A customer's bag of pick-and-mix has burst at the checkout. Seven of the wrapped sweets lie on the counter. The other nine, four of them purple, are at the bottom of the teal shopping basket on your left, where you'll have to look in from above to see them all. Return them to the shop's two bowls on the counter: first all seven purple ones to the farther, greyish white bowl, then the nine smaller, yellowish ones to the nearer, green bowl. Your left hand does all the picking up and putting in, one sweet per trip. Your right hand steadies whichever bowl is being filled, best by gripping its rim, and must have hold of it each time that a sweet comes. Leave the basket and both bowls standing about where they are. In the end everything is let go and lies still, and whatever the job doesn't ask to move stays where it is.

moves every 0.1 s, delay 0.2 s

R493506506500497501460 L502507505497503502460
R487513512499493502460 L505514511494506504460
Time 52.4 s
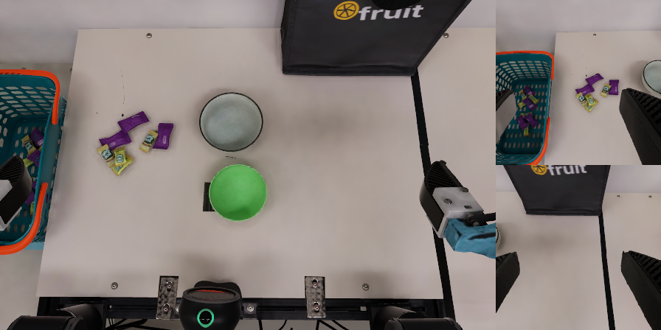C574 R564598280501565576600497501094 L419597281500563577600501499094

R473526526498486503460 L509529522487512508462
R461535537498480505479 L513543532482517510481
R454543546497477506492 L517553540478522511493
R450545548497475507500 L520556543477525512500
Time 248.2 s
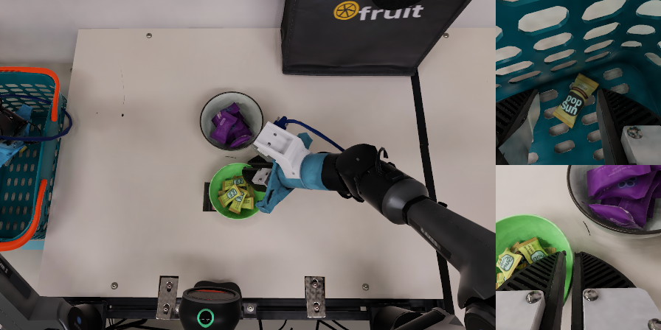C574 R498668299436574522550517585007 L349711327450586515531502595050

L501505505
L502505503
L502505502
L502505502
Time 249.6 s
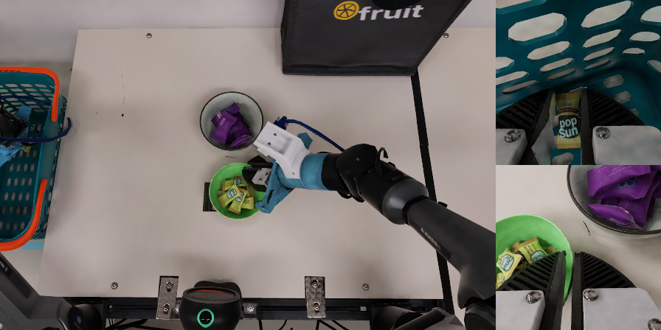C574 R498668299436574522550517585007 L347712328450585516532501595022

L504502498
L504502498
L504502498
L504502499
L503502498
L503502498
L503502499
L503502498
L508491496499503499490
L513481494498506498490
L522458490497512498490
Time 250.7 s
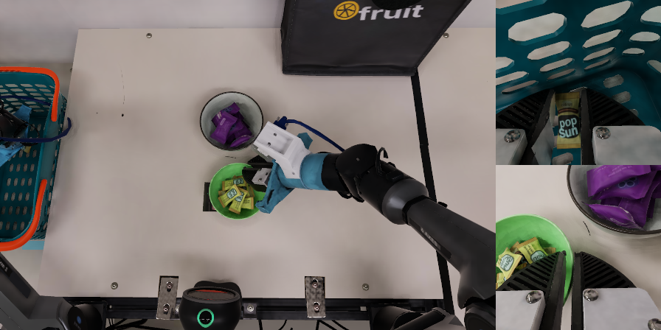C574 R498668299436574522550517585007 L348712328450585516532501595022

L527436490497517499490
L531418491499521501490
L534413492500523502490
L539415489500525503490
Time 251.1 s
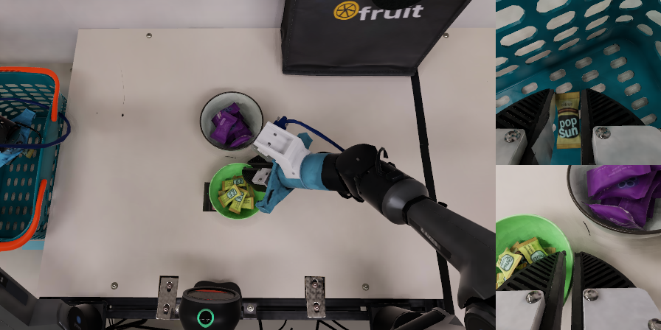C574 R498668299436574522550517585007 L356702323456588519545503589022

L543419486500526503490
L548424482500528503490
L553429480500529503490
L561437478500532503490
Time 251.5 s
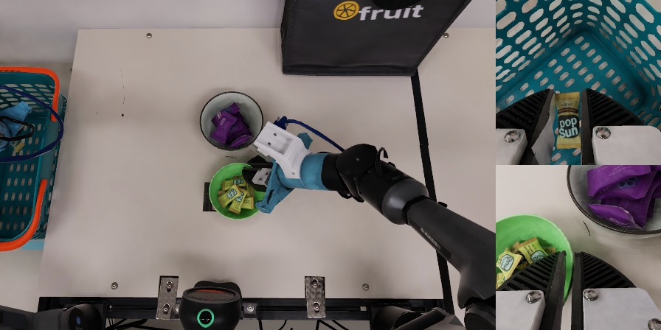C574 R498668299436574522550517585007 L369676319462587531568503573022

L567443478500534502490
L574454476500536501490
L578462475500537499490
L582470474499539498490
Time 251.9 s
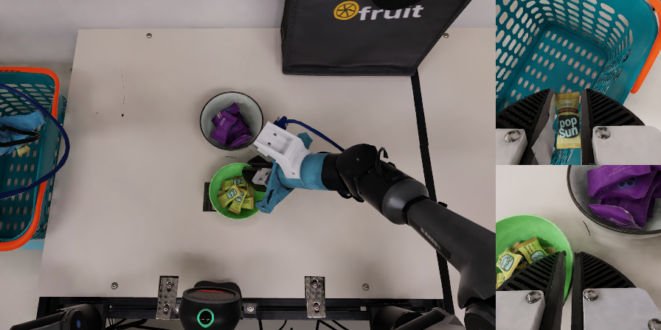C574 R498668299436574522550517585007 L389657313474586543589505545022

L583475474499540497490
L585481474499541496490
L586484473499542495490
L586487473499543494490
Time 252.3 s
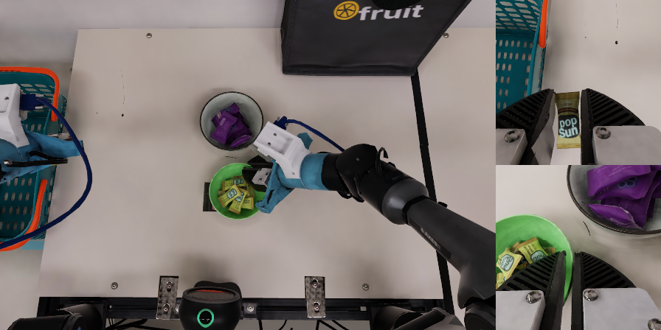C574 R498668299436574522550517585007 L415648306496587548600502503022

L586488472498543494490
L587489472498544493490
L587489473499544493490
L587494475498545492490
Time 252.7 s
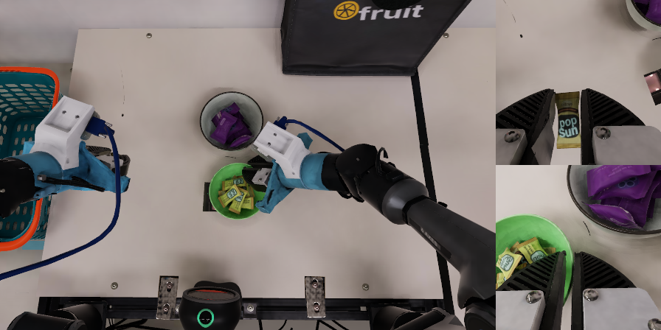C574 R498668299436574522550517585007 L443647297524588540590495457022

L587498475498545492490
L582508477498545492490
L577516479498544492490
L560523485498538493490
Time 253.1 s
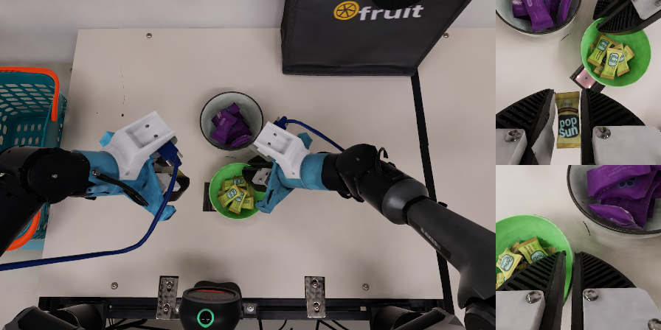C574 R498668299436574522550517585007 L471649290545587519559487420022

L545527489498532493490
L528521494499523494490
L518514497500516495490
L512501498501510495490
